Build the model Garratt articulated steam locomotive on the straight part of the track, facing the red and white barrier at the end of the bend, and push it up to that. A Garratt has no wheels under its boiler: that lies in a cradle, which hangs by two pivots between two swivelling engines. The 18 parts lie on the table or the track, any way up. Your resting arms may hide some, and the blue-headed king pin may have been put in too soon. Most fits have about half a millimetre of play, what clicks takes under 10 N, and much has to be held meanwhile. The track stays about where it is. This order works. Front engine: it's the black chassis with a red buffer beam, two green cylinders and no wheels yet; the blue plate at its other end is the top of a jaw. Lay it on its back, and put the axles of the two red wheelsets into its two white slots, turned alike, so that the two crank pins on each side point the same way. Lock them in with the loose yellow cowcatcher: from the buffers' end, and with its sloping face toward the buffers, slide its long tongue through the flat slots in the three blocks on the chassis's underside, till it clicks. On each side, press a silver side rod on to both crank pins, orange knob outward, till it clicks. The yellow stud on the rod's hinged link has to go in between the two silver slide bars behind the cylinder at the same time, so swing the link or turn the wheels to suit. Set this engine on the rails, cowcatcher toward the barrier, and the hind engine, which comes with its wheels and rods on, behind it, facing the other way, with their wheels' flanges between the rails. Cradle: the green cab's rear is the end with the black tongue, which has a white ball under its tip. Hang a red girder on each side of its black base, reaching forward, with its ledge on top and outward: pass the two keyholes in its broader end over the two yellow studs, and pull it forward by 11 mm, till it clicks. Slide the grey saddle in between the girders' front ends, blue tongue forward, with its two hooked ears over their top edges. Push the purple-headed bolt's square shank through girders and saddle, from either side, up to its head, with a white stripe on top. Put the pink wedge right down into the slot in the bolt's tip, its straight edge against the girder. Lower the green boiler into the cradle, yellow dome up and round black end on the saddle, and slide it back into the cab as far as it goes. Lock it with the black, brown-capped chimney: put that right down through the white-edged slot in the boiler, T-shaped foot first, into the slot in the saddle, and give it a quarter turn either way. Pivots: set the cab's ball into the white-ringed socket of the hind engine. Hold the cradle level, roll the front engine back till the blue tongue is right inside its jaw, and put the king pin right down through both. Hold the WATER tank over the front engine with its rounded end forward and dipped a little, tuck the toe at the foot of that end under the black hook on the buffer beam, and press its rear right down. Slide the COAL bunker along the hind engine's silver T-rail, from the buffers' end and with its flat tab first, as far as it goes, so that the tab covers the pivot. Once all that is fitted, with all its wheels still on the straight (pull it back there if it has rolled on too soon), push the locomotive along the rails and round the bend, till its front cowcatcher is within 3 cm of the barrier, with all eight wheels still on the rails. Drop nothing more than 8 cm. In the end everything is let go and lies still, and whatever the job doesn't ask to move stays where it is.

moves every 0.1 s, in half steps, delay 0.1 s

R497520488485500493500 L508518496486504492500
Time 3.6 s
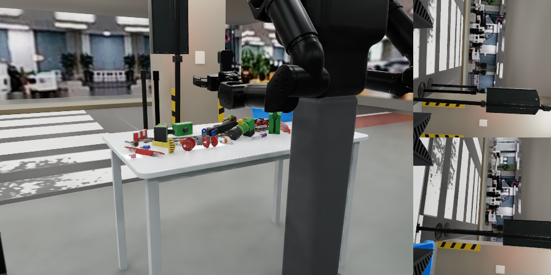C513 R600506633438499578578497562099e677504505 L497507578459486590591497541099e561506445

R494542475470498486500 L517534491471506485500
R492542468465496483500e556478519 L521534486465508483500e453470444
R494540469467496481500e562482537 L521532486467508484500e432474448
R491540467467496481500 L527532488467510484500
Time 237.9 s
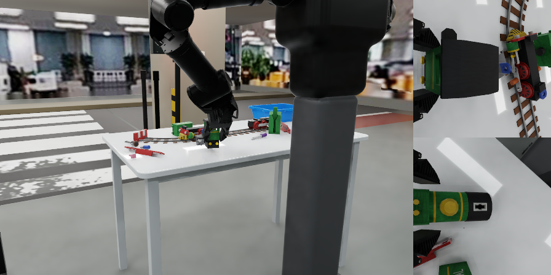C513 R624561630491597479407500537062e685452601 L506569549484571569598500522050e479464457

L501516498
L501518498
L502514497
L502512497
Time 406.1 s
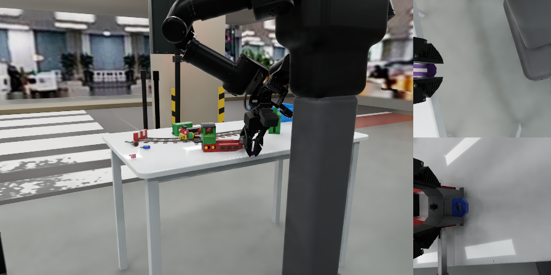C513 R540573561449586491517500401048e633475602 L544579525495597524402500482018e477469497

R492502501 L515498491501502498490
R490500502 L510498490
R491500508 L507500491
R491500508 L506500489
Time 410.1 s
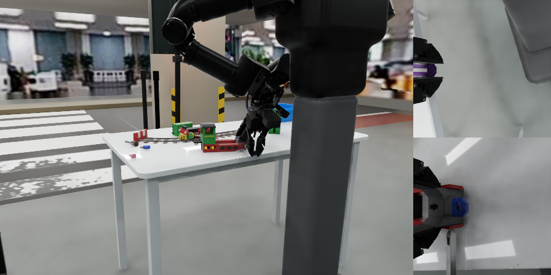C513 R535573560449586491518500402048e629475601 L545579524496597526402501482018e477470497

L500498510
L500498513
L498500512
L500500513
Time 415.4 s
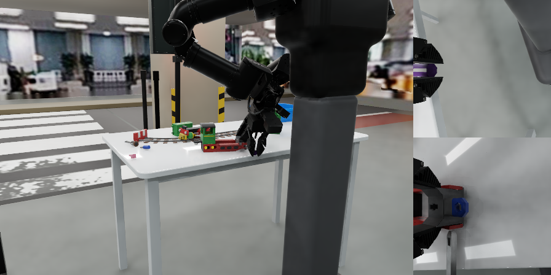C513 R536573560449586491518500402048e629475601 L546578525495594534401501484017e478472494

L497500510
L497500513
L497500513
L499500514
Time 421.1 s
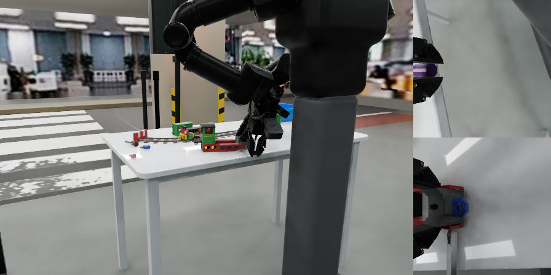C513 R536573560449586491518500402048e629475601 L545579526493590542401500484017e479475492

L499498514
L499498514
L499498514
L500498516
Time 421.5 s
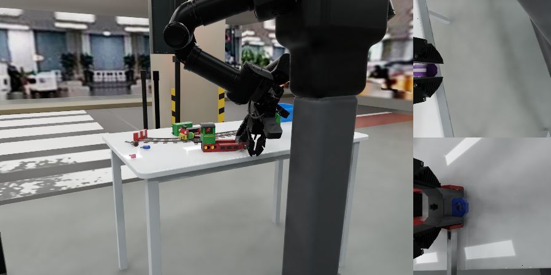C513 R536573560449586491518500402048e629475601 L545579527493590542401500484017e479474493

L499498517
L500498516
L502496514
L500496513
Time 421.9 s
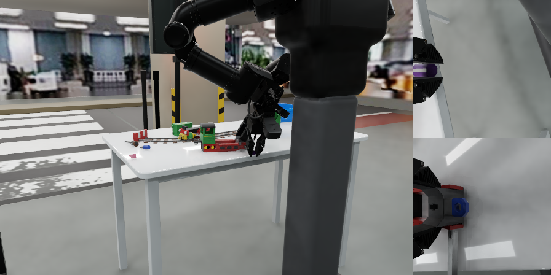C513 R535573561449586492518501402048e629475601 L545579528493591542401500484017e479474494

L500496513
L500496513
L500496513
L501496511
R502502497 L501496508
R501502496 L501498508
R501500496 L501498508
R502500494 L501498506
R502500494 L501498506
R502500494 L501498506
R502500494 L501498506
R502502494 L501498506
R502502494 L501498506
R502500494 L501498506
R502500494 L501498506
R502502494 L502498501
R502500494 L502498497504500498490
R502500494 L502498491
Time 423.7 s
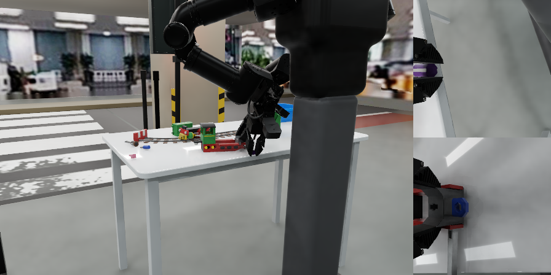C513 R535573561449586492517501402048e629475601 L545579528493590543401500484017e479474494

R502502494 L504498485503500500490
R502502494 L504500483
R501502496 L505502478501500498490
L504502483
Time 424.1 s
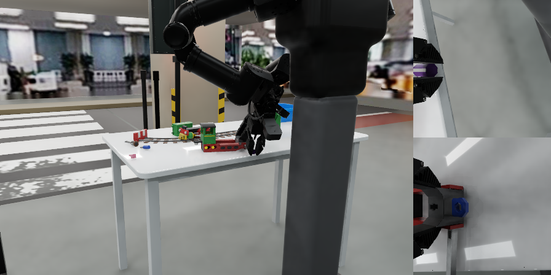C513 R536573561449586491518501402048e629475601 L545578528493588546401500485017e479475492

L503504484
L503504487
L503504487
L503504487
L503504487
L503504487
L502504488
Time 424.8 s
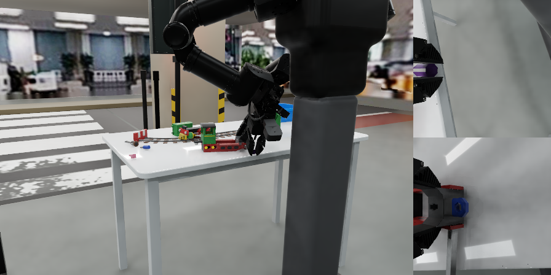C513 R536573560449586491518500402048e629475601 L545578527494588546401501484017e479475491

L501502493
hold
hold
L498502496496498502490
L495504493496496502490
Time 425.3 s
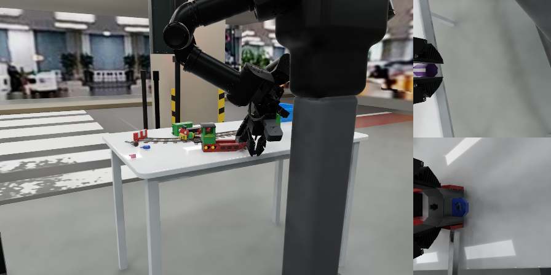C513 R536573560449586491518500402048e629475601 L545579525493589544401500484017e479475491

hold
hold
L496500505
L495500509
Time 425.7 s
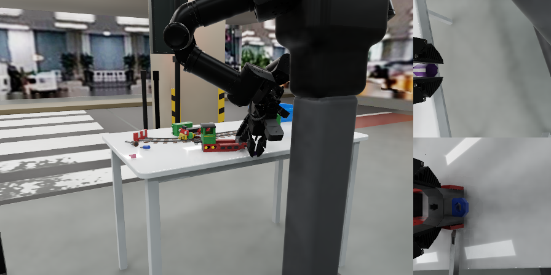C513 R536573560449586491518500402048e629475601 L545579525493589544401500483017e479475491

L495500509
L496500512
L497500513
L497500513
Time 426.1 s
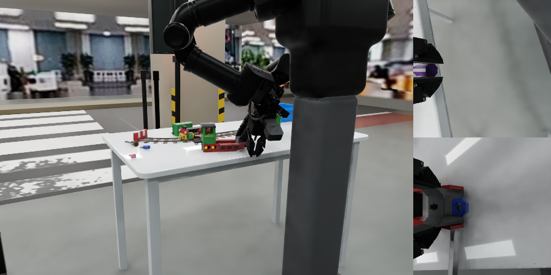C513 R536573560449586491518500402048e629475601 L545579526492590544402500483017e479475491

L497498516
L496498517
L497498520
L497498520
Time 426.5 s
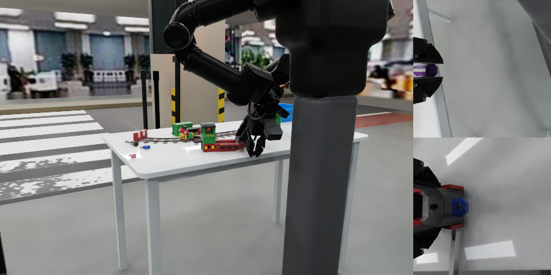C513 R535573561449586491518501402048e629475601 L545580526493590542401500483017e479475492

L497496520
L498496519
R502500497 L498496519
R502500497 L498496519
R502500497 L498494519
R504500495 L496494517
R504500495 L496494517
R504500495 L499494517
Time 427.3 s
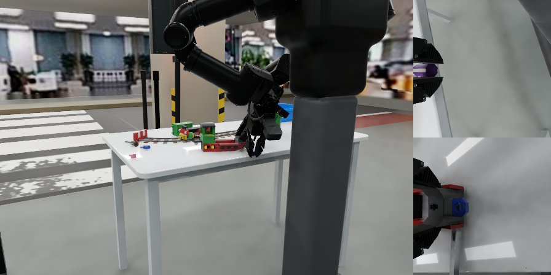C513 R535573561449586492517501402048e629475601 L544580527493590542401500483017e479475493

R504500495 L499496514
R504500495 L499496514
R505500494 L499496514
R503500493 L499496514
R503500493 L498496512
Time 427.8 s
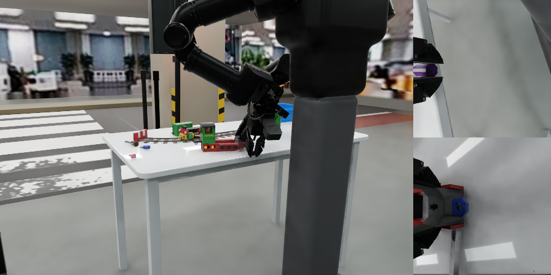C513 R535573562449586492517502402048e629475601 L544580528492590543401500483017e479475493

R505500491 L498496512
R505500491 L498496512
R505500491 L498496512
R505500491 L500496510
R505500491 L500496510
R505500491 L500496510
R505500491 L500496510
R505500491 L500496510
R505500491 L500496510
R505500491 L501496506
R505500491 L502496501
R505500491 L502496497503500502490
R505500491 L503498490
R505500491 L505500491
R505500491 L502502491
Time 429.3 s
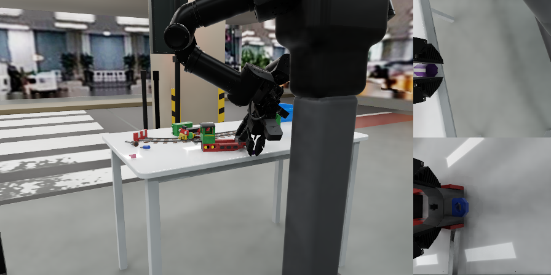C513 R535573562449586492517502402048e629475601 L545579528491589545401499483017e479476492

R503500493 L501502493
R502500494 L501502493
R502500494 L499502494
R501500496 L499502494
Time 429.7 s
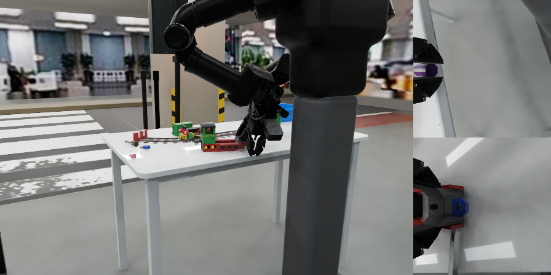C513 R535573561449586492517501402048e629475601 L545579527492589545401499483017e479476492

hold
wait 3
L500500497
L501498496
L501498496
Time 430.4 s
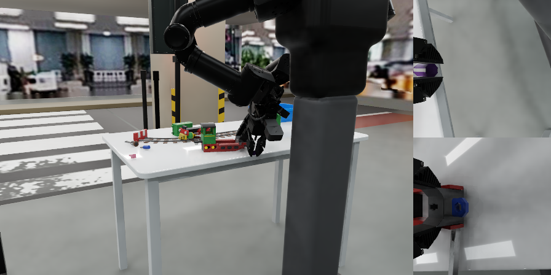C513 R536573561449586491518501402048e629475601 L545579526491589544401499483017e479476492

L502498494500500497490
L502498497
R499500504
R499500504 L503498502
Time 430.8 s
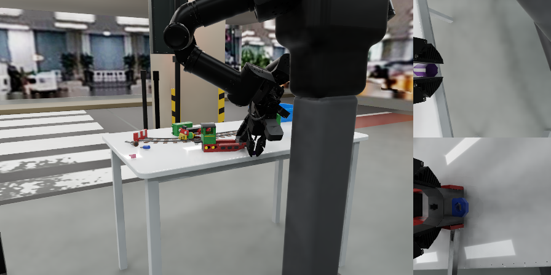C513 R536573560449586491518500402048e629475601 L545579526492589544401499483017e479475491

R499500504 L501498506
R499500504 L501498508
R499500504 L501498511
L500498513
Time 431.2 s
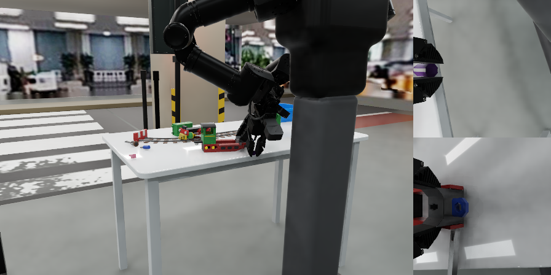C513 R536573560449586491518500402048e629475601 L545579526492590544401500483018e479475492

L500498516
L501498518
L499496520
L497496523
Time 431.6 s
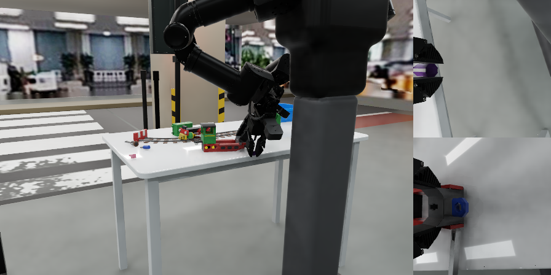C513 R536573561449586491518501402048e629475601 L545579526492590543401499483018e479475492

L498496524
L500494523
R501500496 L499494520
R499500494 L499494520
